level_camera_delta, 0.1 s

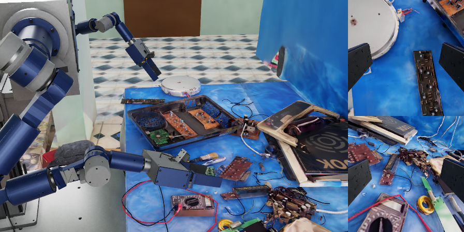R 98 586 740, 91 34 21, 32 -29 -90, 86. L -74 598 1468, 59 78 -18, -11 -14 -98, 81. Camera 704, 0 48 88, 100 -1 0

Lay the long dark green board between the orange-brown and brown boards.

R500500500 L510490475505503529490
